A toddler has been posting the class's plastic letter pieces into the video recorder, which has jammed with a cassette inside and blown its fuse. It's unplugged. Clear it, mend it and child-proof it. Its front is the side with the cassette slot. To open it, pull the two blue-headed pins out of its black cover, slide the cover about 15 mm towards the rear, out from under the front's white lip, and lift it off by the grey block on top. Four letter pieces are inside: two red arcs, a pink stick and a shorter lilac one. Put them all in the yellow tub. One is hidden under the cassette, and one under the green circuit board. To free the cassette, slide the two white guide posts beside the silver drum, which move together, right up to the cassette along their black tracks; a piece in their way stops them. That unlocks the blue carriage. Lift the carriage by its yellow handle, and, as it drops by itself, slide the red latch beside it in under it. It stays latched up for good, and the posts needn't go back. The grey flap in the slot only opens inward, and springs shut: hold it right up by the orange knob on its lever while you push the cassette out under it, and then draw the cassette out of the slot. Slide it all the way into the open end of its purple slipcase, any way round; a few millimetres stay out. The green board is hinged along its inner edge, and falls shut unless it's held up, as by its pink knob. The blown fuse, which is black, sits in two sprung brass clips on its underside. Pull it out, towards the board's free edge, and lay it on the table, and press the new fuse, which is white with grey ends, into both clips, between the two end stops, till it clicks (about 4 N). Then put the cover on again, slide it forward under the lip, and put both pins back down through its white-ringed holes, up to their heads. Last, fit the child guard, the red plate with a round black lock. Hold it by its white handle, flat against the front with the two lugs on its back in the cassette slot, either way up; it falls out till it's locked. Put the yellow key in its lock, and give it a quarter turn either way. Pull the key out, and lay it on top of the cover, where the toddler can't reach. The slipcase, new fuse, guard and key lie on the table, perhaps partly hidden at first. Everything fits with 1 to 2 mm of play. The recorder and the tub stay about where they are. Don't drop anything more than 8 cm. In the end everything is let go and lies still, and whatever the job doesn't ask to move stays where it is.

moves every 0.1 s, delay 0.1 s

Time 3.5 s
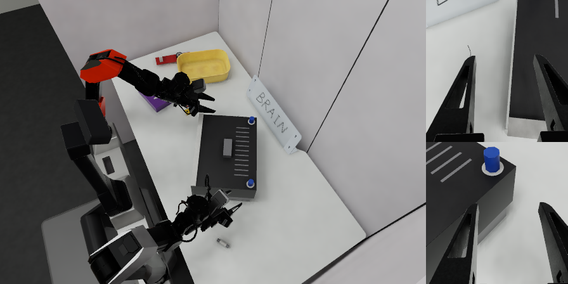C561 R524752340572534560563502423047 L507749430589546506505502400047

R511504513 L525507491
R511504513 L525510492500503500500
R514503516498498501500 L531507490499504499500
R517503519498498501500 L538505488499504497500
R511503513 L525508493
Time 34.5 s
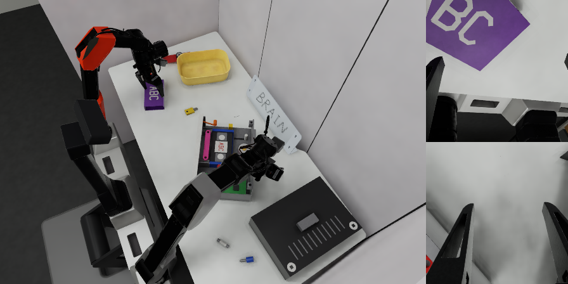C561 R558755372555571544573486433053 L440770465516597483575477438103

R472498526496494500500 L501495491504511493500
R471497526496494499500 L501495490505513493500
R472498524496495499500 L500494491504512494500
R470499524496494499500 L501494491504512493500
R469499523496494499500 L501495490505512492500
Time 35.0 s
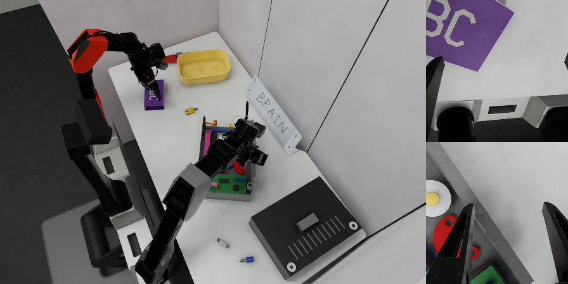C561 R545753383552574543578479441053 L441769461522596485558475423103

R470499522496494499500 L500496490504511493500
R469498521496494499500 L500495490504512493500
R467499521495494498500 L501495490504513492500
R468500520496494498500 L501495490504512493500
R467503519496493500500 L500495490504512493500
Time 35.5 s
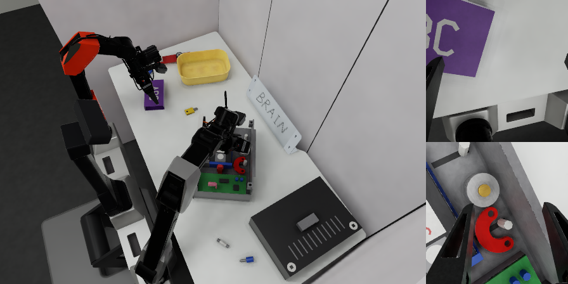C561 R531752392551576541582472450053 L441768457530594486539475411103

R466505517495493501500 L501495489505513492500
R471505515496493501500 L500496490504510493500
R475510511496491505500 L500495489505512491500
R477514506496490510500 L501495487506516490500
R481513501497490512500 L500494485506517489500
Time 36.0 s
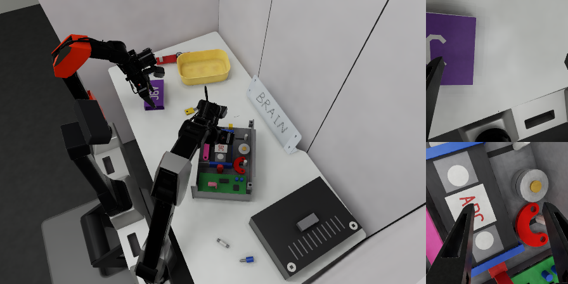C561 R517755398541581542589474463053 L442766453539591487516479404103

R484511499497489512500 L500494485505517488500
R483508497498489512500 L500494485506516488500
R481506497499489512500 L500494485506516489500
R479505498499490510500 L500493485505515490500
R481503499499492507500 L499494487504512492500
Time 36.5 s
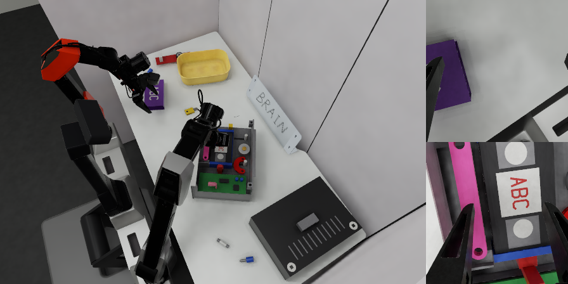C561 R506760398514589544598493483053 L442765446550585482486488402103

R483502500500493505500 L499496489503510494500
R486501500500494504500 L500497491502508495500
R490503501500496503500 L500497492502507496500
R493505502 L500497492503507497500
R494507503500498501500 L500497492503507497500
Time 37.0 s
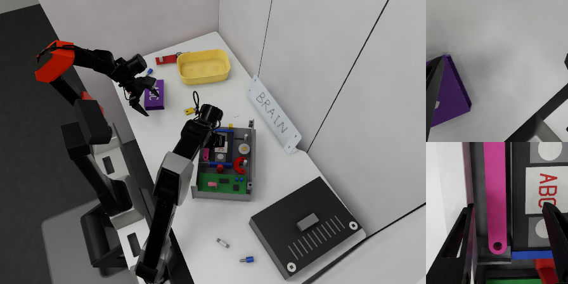C561 R501761397504590544600500491053 L442764443554581479472494404103

R493508503500497502500 L500497492502507497500
R491509503499497502500 L500498492502507497500
R490510503499497503500 L500498493502507497500
R490509502499497503500 L500498495501505498500
R490508501499498503500 L500498497
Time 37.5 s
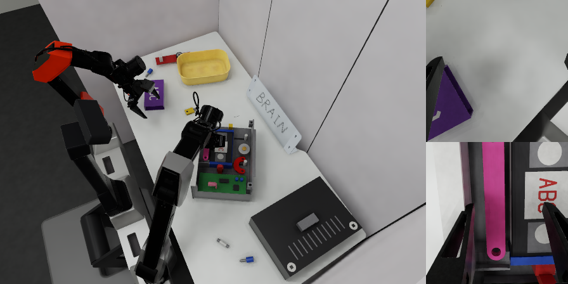C561 R502762398504589546600499492053 L442763439555580476462499408103

R490507501498498503500 L500499498
R489506501498497503500 L500499498
R490506500498497503500
R490506500498498503500
R490506500498498502500
